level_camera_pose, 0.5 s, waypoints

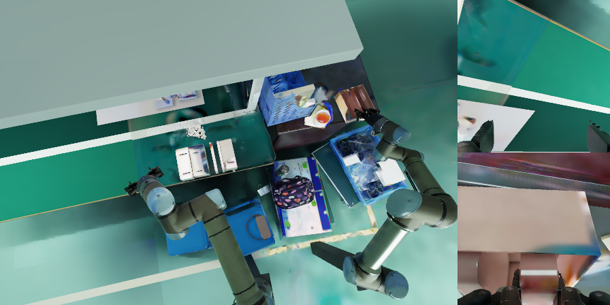R 761 1288 551, -24 64 73, -95 1 -32, 30. L -362 958 120, -53 77 35, -74 -22 -63, 88. Camera 1378, 0 97 22, 100 0 0
R690822388476564573405501468030 L410739280447577535426478437088

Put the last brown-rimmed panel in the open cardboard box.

R690823388476564573405501468000
